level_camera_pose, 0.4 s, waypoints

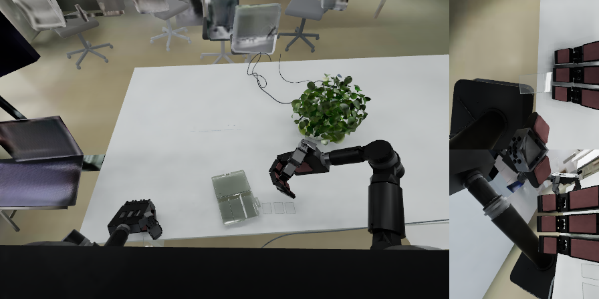R 175 683 327, -99 -14 -4, -13 96 -25, 27, tips -21 93 159, -34 117 146, -39 139 124, -37 159 99. L -312 898 222, 76 60 24, 65 -69 -32, 59, tips -24 -98 157, -23 -154 167, -25 -175 142, -26 -198 118. Base. Camera 942, -2 82 57, 100 2 0
R544671332401486496487596475027t500500500i500500500m500500500r500500500 L422725305576560524565431468059t500500500i500500500m500500500r500500500 B500500500

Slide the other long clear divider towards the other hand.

L416725305577560522564431467059i499500500r500501500
